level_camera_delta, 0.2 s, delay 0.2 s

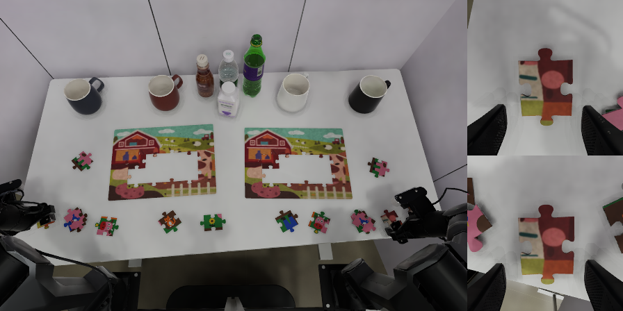R 455 822 139, -8 99 13, 92 2 38, 61. L -518 819 152, -4 99 12, 93 0 36, 59. Camera 848, 1 92 39, 100 -1 0

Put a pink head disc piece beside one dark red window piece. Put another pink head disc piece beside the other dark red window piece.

R503500502501501500500 L499501503501498499501
